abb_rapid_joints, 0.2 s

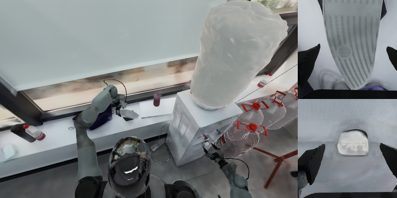R joints -121 37 70 92 60 16 -43, 365 -515 447, 89 37 -26, 38 -92 0, 76. L joints 137 70 -75 -40 -49 1 73, 653 223 442, -2 -14 -99, -99 13 0, 92. Camera -65 -62 1529, 64 3 -77, 4 -100 0
T_ROB_R: MoveAbsJ [-120.9,37.3,70.2,91.9,59.6,15.7,-42.8], vmax, fine, tool0;
T_ROB_R: g_MoveTo 76.0;
T_ROB_L: MoveAbsJ [136.9,70.0,-75.2,-40.3,-48.6,1.0,73.4], vmax, fine, tool0;
T_ROB_L: g_MoveTo 92.2;

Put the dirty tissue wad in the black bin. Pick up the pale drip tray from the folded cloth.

T_ROB_R: MoveAbsJ [-120.3,36.9,69.4,92.1,59.6,15.6,-42.1], vmax, fine, tool0;
T_ROB_R: g_MoveTo 75.5;
T_ROB_L: MoveAbsJ [137.4,70.2,-75.3,-40.5,-48.7,1.2,72.7], vmax, fine, tool0;
